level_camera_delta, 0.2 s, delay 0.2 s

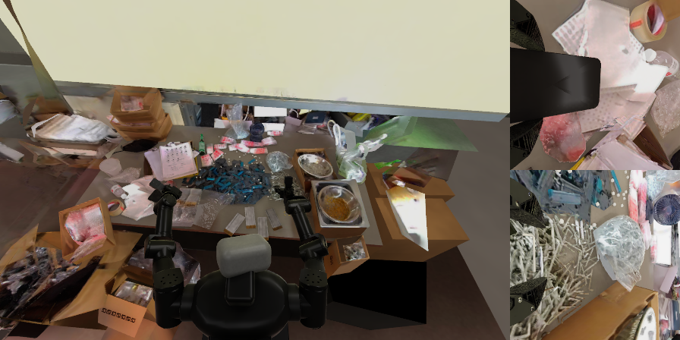R 222 1210 852, 0 59 81, 100 0 0, 69. L -574 1196 732, -54 78 32, 40 -9 91, 86. Camera 1261, 2 77 64, 100 -2 0

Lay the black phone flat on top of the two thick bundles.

R500500500500500500501 L493447501501501503476
